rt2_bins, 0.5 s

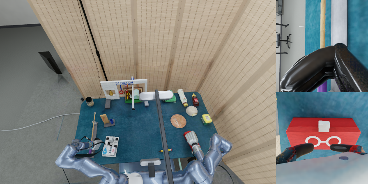R 290 -384 99, 12 -30 -95, 95 32 2, 29, tips -6 95 117, -23 117 144, -25 79 89, -39 79 74, -58 82 68. L 331 501 54, 31 74 -60, 4 -64 -76, 55, tips 6 87 130, 23 133 146, 24 77 86, 39 75 74, 56 75 66. Camera -57 62 1249, 62 -1 -79, -5 -100 -3

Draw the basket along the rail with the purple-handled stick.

0 128 128 128 128 128 128 164 128 128 128 128 128 128 128 128 128 128 128 128 128 128 128 128 128 128 129 128 128 192 126 136 120 128 115 126 128 128 128 128 128 128 128 128 128
